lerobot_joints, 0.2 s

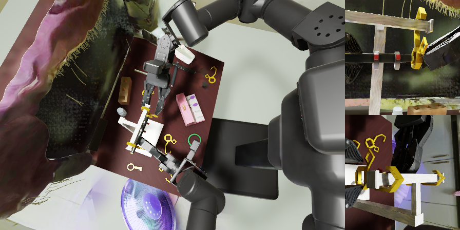R joints -52 -55 50 -114 -48 43 42, 464 -45 219, 12 79 -60, 98 -18 -3, 34. L joints -96 43 -136 -134 29 51 66, 478 70 212, 89 -45 -3, -7 -6 -100, 15. Camera 348 126 859, 4 -25 -97, -99 -17 0
{"right_j1.pos": -51.8, "right_j2.pos": -55.4, "right_j3.pos": 49.5, "right_j4.pos": -114.2, "right_j5.pos": -48.0, "right_j6.pos": 42.7, "right_j7.pos": 42.1, "right_grip.pos": 32, "left_j1.pos": -96.2, "left_j2.pos": 43.3, "left_j3.pos": -136.2, "left_j4.pos": -134.1, "left_j5.pos": 29.0, "left_j6.pos": 50.7, "left_j7.pos": 65.6, "left_grip.pos": 13}

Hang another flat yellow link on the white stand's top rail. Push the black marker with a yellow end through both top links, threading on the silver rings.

{"right_j1.pos": -50.3, "right_j2.pos": -53.9, "right_j3.pos": 49.4, "right_j4.pos": -112.7, "right_j5.pos": -48.1, "right_j6.pos": 40.1, "right_j7.pos": 41.3, "right_grip.pos": 0, "left_j1.pos": -96.2, "left_j2.pos": 43.3, "left_j3.pos": -136.2, "left_j4.pos": -134.0, "left_j5.pos": 29.0, "left_j6.pos": 50.7, "left_j7.pos": 65.6, "left_grip.pos": 0}
